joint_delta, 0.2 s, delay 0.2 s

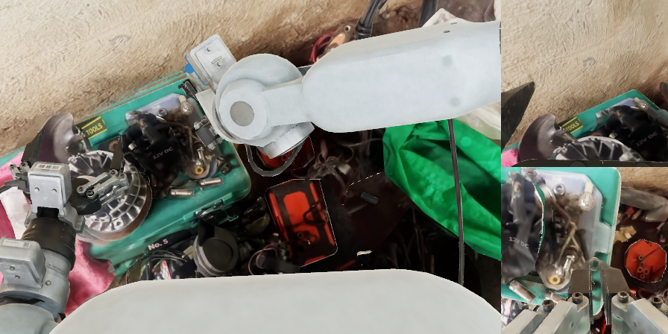R joints 27 71 -91 100 132 -22 44, 455 39 272, 28 19 -94, 56 -83 0, 8. L joints 102 -74 -32 -127 -14 12 0, 416 210 372, 95 -15 -28, -15 -99 2, 101. Camera 73 9 1207, 32 -2 -95, -5 -100 0

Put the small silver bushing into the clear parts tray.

R465559508412510500496493
